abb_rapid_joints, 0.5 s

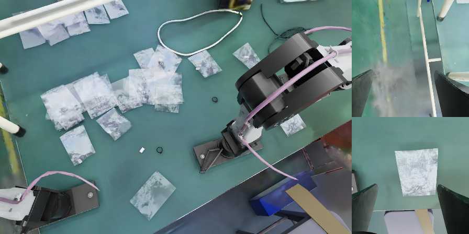R joints -83 80 57 -66 -22 -85, 59 -476 98, 37 4 -93, 5 -100 -3, 87. L joints 60 94 106 -64 46 44, 276 534 320, 84 2 -54, 1 -100 -2, 87. Camera -113 -37 709, 36 -14 -92, -33 -94 1
T_ROB_R: MoveAbsJ [-83.0,80.0,56.7,-66.2,-22.1,-85.3], vmax, fine, tool0;
T_ROB_R: g_MoveTo 87.0;
T_ROB_L: MoveAbsJ [60.4,93.7,106.4,-64.3,46.3,43.7], vmax, fine, tool0;
T_ROB_L: g_MoveTo 87.0;

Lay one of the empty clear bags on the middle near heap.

T_ROB_R: MoveAbsJ [-85.8,84.1,53.0,-59.8,-19.6,-90.4], vmax, fine, tool0;
